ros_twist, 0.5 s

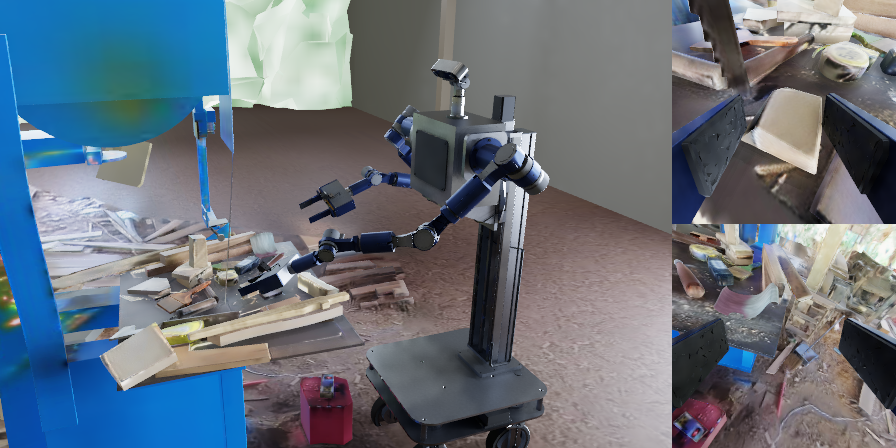R 388 -405 115, 93 -1 -36, 10 -95 31, 86. L 718 24 47, 66 -57 -50, -64 -76 2, 55. Camera 1030 1677 860, -32 -88 -34, -94 34 0

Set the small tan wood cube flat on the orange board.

right_twist: {linear: {x: 0.000, y: 0.000, z: 0.000}, angular: {x: 0.00, y: 0.00, z: 0.00}}
right_gripper: {position: 0.086}
left_twist: {linear: {x: -0.064, y: 0.130, z: 0.055}, angular: {x: 0.03, y: -0.01, z: 0.75}}
left_gripper: {position: 0.015}
